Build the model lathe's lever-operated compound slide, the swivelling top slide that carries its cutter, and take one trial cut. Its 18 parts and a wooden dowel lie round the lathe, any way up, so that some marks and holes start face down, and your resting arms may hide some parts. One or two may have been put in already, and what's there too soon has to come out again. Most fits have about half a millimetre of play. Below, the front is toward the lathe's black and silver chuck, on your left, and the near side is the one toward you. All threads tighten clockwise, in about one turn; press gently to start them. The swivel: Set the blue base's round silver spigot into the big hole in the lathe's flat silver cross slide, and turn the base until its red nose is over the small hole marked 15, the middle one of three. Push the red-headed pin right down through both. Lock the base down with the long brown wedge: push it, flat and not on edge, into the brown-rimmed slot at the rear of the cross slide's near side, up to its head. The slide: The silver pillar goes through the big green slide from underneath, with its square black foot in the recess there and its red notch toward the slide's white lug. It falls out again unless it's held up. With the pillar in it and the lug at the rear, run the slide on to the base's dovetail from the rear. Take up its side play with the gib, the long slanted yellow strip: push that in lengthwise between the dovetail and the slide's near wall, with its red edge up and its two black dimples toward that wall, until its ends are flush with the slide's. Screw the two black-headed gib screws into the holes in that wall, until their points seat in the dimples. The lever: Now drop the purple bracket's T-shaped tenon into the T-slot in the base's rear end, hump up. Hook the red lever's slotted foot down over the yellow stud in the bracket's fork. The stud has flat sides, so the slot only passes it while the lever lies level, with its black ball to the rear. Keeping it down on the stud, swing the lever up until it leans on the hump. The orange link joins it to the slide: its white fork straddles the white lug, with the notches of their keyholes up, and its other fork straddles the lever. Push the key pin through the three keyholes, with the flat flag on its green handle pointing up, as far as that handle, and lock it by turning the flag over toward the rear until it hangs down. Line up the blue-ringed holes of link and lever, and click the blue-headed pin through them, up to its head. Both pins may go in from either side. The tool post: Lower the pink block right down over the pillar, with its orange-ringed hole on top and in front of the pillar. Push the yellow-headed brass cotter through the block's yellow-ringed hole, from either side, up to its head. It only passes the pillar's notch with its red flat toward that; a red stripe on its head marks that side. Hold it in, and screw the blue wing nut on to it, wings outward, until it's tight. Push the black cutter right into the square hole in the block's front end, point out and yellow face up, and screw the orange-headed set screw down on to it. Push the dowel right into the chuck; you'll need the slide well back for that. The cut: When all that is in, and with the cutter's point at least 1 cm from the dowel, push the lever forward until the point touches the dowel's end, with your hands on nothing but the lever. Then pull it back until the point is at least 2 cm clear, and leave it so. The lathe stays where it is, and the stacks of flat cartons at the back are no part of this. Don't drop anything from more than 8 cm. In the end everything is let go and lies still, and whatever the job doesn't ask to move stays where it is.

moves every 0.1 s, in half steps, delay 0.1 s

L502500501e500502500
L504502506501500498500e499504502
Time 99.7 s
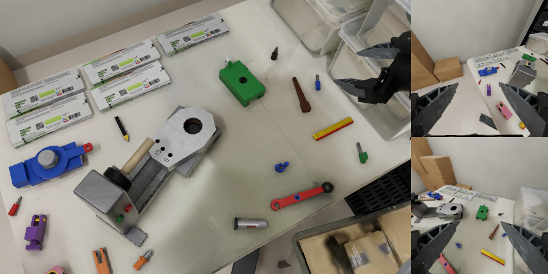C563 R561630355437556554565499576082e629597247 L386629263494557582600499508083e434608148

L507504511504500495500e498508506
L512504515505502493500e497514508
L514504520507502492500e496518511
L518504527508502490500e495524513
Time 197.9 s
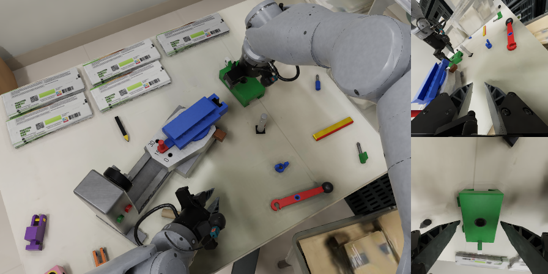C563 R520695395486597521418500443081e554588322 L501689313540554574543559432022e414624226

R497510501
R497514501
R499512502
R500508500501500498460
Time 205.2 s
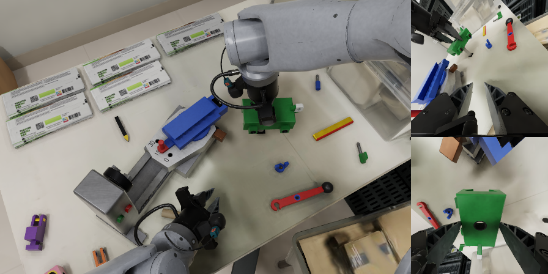C563 R533681360525597500496501600068e567573320 L501689313540554574543559432022e414624226

R504510508
R501508509
R502510507
R502512505
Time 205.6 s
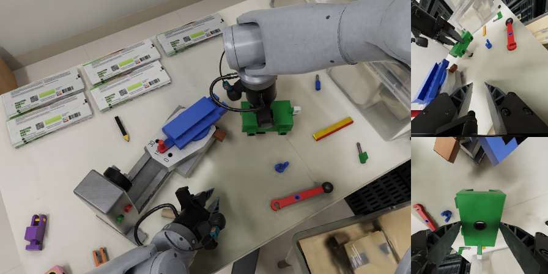C563 R533684360525597501496501600068e564574321 L501689313540554574543559432022e414624226

R502510505e485496501
R501510504e481494500
R503506510
R501504509
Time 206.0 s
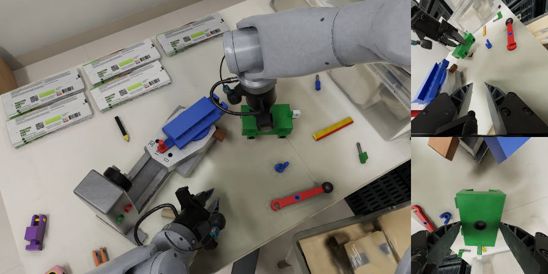C563 R533686360525597500496501600068e562574321 L501689313540554574543559432022e414624226

R502502507
R502500505
R502500505
R502500505
R502500505
R501500504
R501500504
R501500504
R502500505
R501498504
R501498503
R501500503
hold
R503516503
R501530503
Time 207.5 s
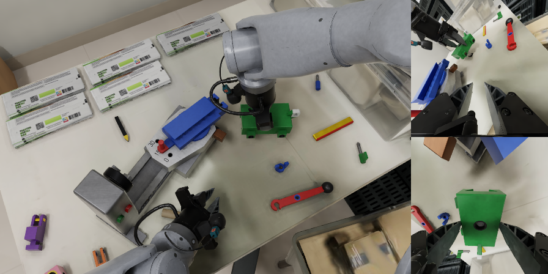C563 R533687360525597501496500600068e561575321 L501689313540554574543559432022e414624226

R501528503
R497522501
R499520504
R499520504e480506502
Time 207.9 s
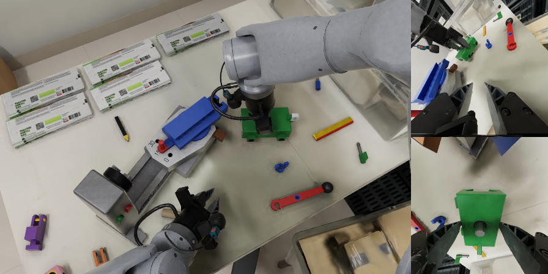C563 R533692360525597501496500600068e560578322 L501689313540554574543559432022e414624226

R499516504e480502502
R502510505
R501508504
R501510503
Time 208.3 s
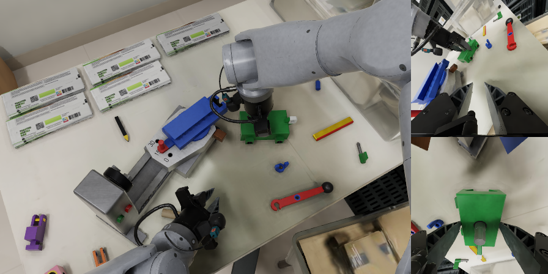C563 R533695360525597501496500600068e558579322 L501689313540554574543559432022e414624226

R501510504
R501510504
R499506504
hold
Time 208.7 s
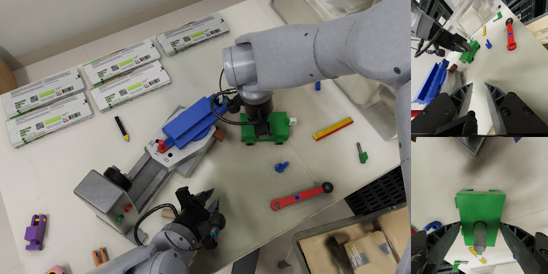C563 R533697360525597501496501600068e557580322 L501689313540554574543559432022e414624226

hold
hold
R499500502500498500514
R500502500500498500510
R500502500500498500508
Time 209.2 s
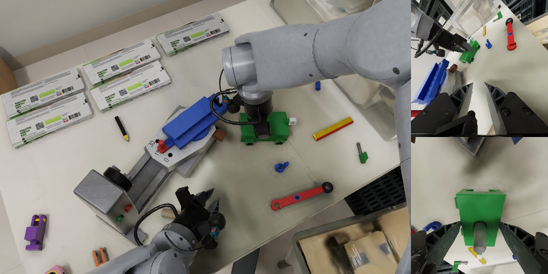C563 R533697361525597501496500600073e557580322 L501689313540554574543559432022e414624226

hold
R499482502
R497462501
R498458506500500500482
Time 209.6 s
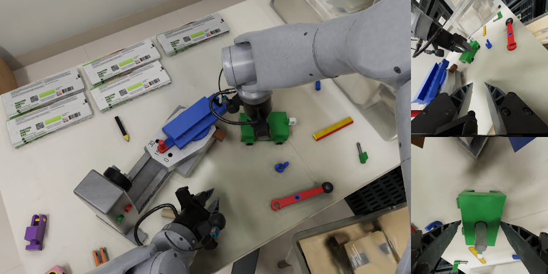C563 R532696360525597500495501600077e557579322 L501689313540554574543559432022e414624226

R501464504500500500482
R503480503501500498460
R503492503501500498460e494488498
R506498502500500500460
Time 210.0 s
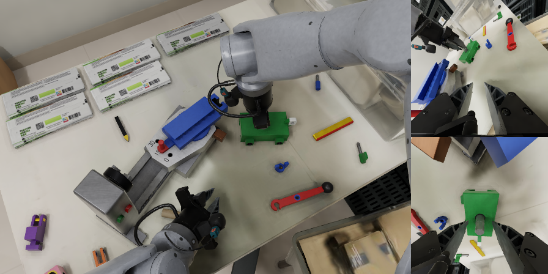C563 R532690360525597500495501600038e558575321 L501689313540554574543559432022e414624226

R503498503502500501471
R501498503502500501482
R501498503500500500482
R501498503500500500482
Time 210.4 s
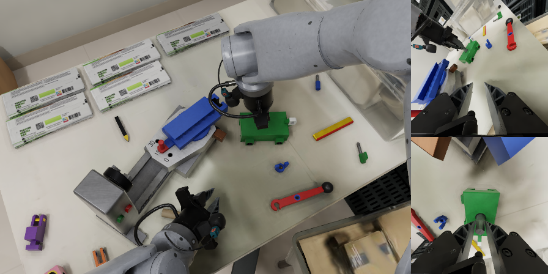C563 R532690360525597500495501600018e558575321 L501689313540554574543559432022e414624226

hold
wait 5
R502492501
R502484501
R502482501
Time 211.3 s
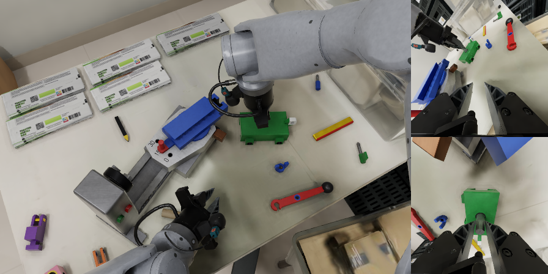C563 R532689361525597501495501600018e558574321 L501689313540554574543559432022e414624226

R502484501
R502484501
R500484500e491482495
R500474500e492474493
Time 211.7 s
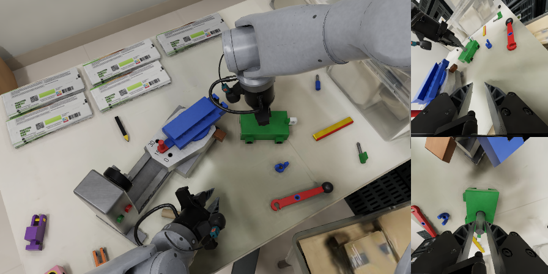C563 R532686361525597500495501600018e558571320 L501689313540554574543559432022e414624226

R499464502
R497474501
R497492501
hold
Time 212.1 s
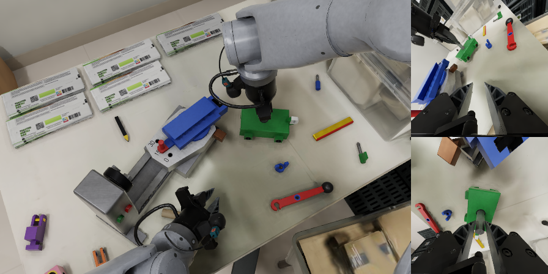C563 R532681361524597501495501600018e558567319 L501689313540554574543559432022e414624226

hold
R501478498
R501456498
R492440510502482501490
R488434515502466501490
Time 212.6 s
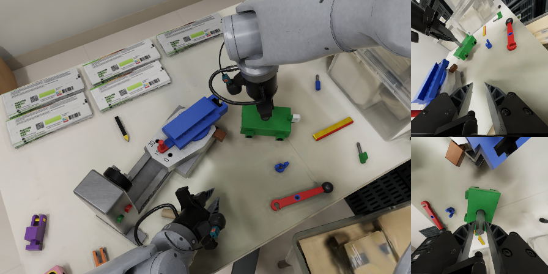C563 R532676361525597501492501600018e558564318 L501689313540554574543559432022e414624226

R481434517501462498490
R476436521501462498490
R472438524502462501490
R473440529502462501490
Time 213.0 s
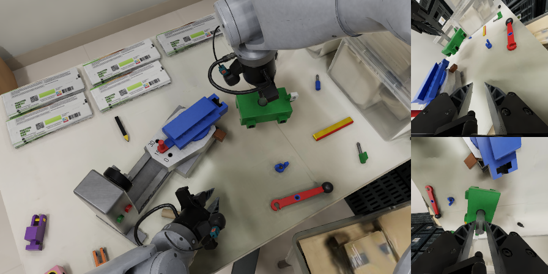C563 R528664364524597507465502594018e556556315 L501689313540554574543559432022e414624226

R467446533502464501490
R462452537502464501490
R459474539502464501490
R458492536502468501490
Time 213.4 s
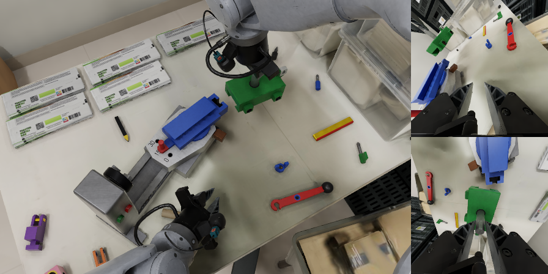C563 R522655370521597513441502581018e553553313 L501689313540554574543559432022e414624226

R468506525501478498490
R475512512500484500490
R477514505500488500490
R480514504500490500490
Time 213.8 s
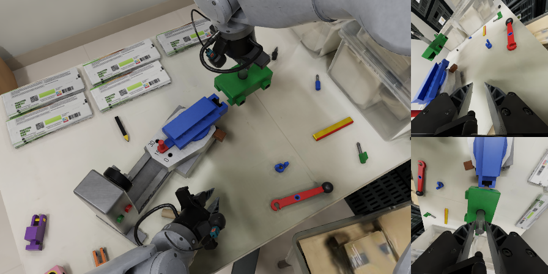C563 R517656375519597517429502571018e549555314 L501689313540554574543559432022e414624226

R482512502500492500490
R485510501
R487508502500494500490
R487506502500494500490
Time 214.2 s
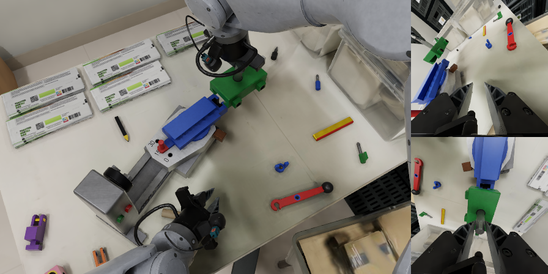C563 R514658375519597517426502567018e547557314 L501689313540554574543559432022e414624226

R487506502501496503490
R487506502501494503490
R491506501
R494504500
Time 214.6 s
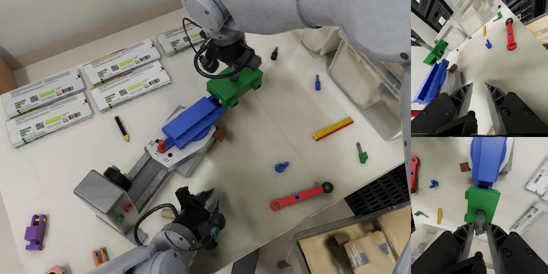C563 R512659376518597519424501565018e546558314 L501689313540554574543559432022e414624226

R496500501
R496498501
R496498501
R496498501
R496498501
hold
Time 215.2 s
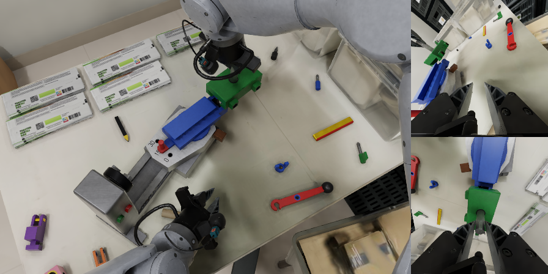C563 R512660375518597518424502565018e546558315 L501689313540554574543559432022e414624226

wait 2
R493506495
R484514490501500498490
R482512485
R484508484
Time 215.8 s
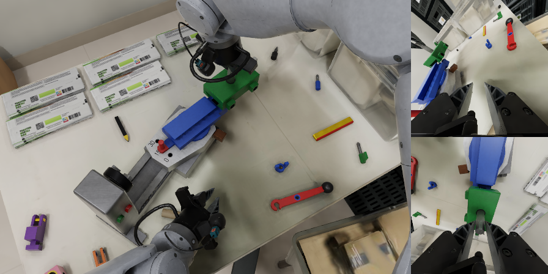C563 R510660375518596519423501564018e544558314 L501689313540554574543559432022e414624226

R480504478
R474504472
R462502463
R457500460
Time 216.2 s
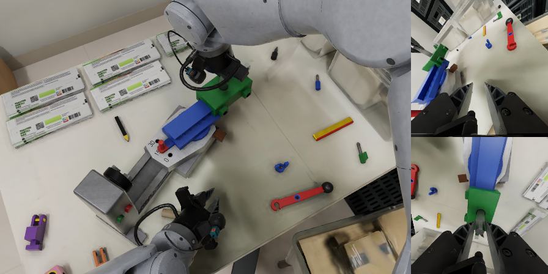C563 R505661370518596519424502565018e542558314 L501689313540554574543559432022e414624226

R453500454
R453500454
R453500454
R456502457
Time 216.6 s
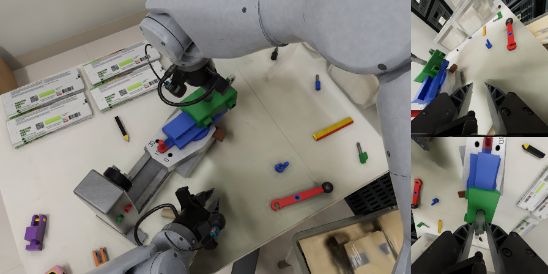C563 R495661362518596519424501565018e537557312 L501689313540554574543559432022e414624226

R472502471
R479502476
R479502474
R476502472
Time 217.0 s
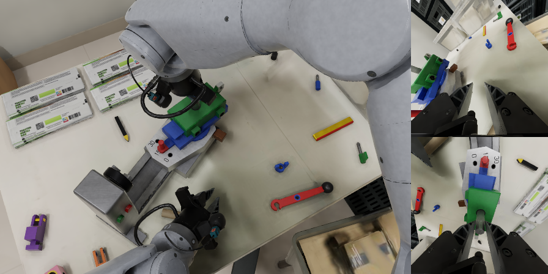C563 R489661357518596520423501564018e533557310 L501689313540554574543559432022e414624226

R480502478
R488504481
R491506482
R493506485
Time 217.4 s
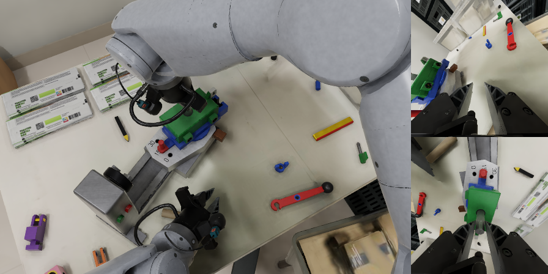C563 R485661353518596519423501564018e531557309 L501689313540554574543559432022e414624226

R494504487
R496504488
R500506487
R502506488e509502505
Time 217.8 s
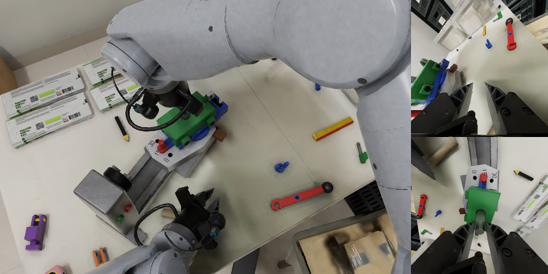C563 R484661351518596519423501564018e530557309 L501689313540554574543559432022e414624226

R505504487e511500506
R506504489
R504504495
R503504497
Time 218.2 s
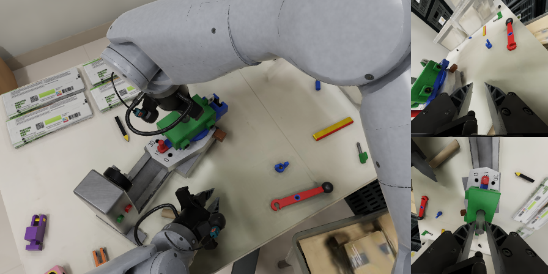C563 R484662350518596519423501564018e531557309 L501689313540554574543559432022e414624226

R503504497
R503504497
R503504497
R503504497
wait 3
R501502498500500500514
R500500500500500500512
R500500500500500500509
hold
